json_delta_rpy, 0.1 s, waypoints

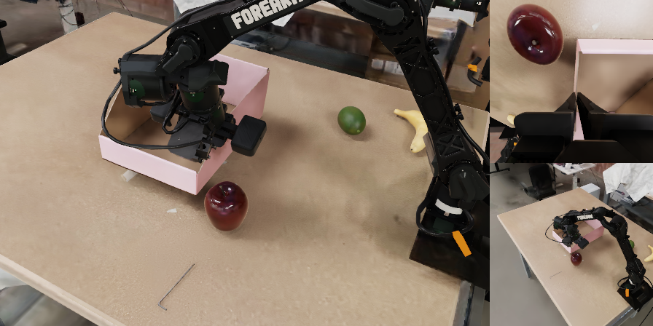R 391 89 126, 10 -39 -91, 99 8 8, 2. Camera 39 628 610, 36 -68 -64, -87 -49 3

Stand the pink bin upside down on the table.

{"arm": {"position": {"x": 33.4, "y": -53.0, "z": 45.0}, "rotation": {"roll": 9.6, "pitch": -22.0, "yaw": -16.5}, "grip": 0.00}}
